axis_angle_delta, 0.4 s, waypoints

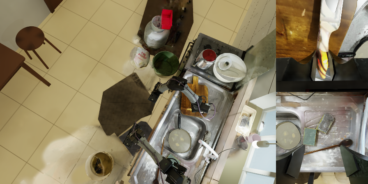R 420 -329 277, 66 0 -75, 0 -100 0, 86. L 371 245 67, 27 21 -94, 52 -85 -4, 27. Camera 111 -330 1638, -16 28 -95, 87 49 0

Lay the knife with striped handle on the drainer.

right position: 0.0 0.0 0.0; gripper: 8.7
left position: -2.7 -13.6 2.3; rotation: -0.06 -0.21 -0.98 29.7; gripper: 0.0
